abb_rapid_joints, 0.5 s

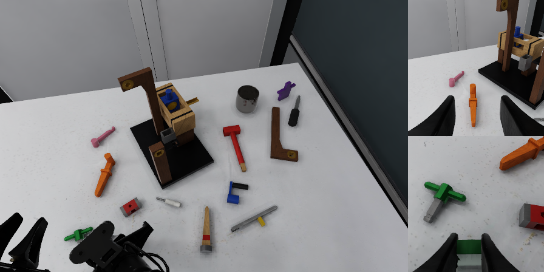R joints 71 114 -61 72 -23 -46, 238 132 68, 59 48 -64, 63 -78 0, 18. L joints -13 42 -9 16 -16 -23, 249 220 219, 93 -31 -20, -32 -95 0, 40. Camera 81 -54 646, 57 -9 -81, -16 -99 0
T_ROB_R: MoveAbsJ [71.1,113.6,-61.2,72.1,-23.2,-46.2], vmax, fine, tool0;
T_ROB_R: g_MoveTo 17.6;
T_ROB_L: MoveAbsJ [-13.5,41.8,-8.6,15.9,-16.3,-23.4], vmax, fine, tool0;
T_ROB_L: g_MoveTo 39.5;

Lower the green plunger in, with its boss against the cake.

T_ROB_R: MoveAbsJ [65.1,105.9,-63.9,79.0,-19.6,-59.1], vmax, fine, tool0;
T_ROB_R: g_MoveTo 0.0;
T_ROB_L: g_MoveTo 38.7;
